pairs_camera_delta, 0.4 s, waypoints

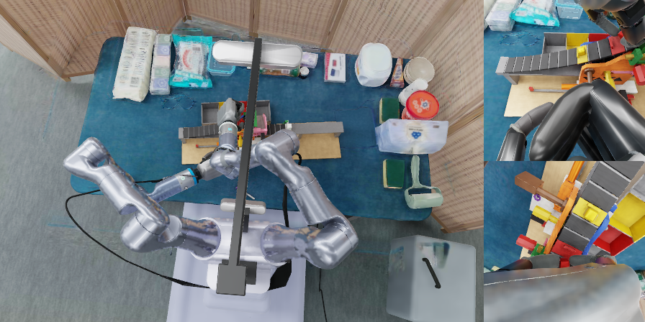R -5 -139 1229, 43 25 87, -46 -77 45, 13, tips -10 102 112, -23 123 133, -28 81 85, -45 82 78, -63 85 73. L -86 -28 1206, -4 -47 88, 100 -6 1, 25, tips -5 93 119, 14 120 146, 16 84 79, 34 89 74, 51 87 66. Camera 1304, 0 -29 -96

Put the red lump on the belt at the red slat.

R: position x=+0 y=+0 z=+1 rotation rx=-1.5 ry=-2.3 rz=+1.3 grip=-13 thumb thumb_x=+0 thumb_y=+0 thumb_z=+0 | L: position x=+0 y=+1 z=+1 rotation rx=+0.0 ry=-0.1 rz=+0.2 grip=+5 thumb thumb_x=+0 thumb_y=+0 thumb_z=+0 index index_x=+0 index_y=+0 index_z=+0 middle middle_x=+0 middle_y=+0 middle_z=+0 little little_x=+0 little_y=+0 little_z=+0
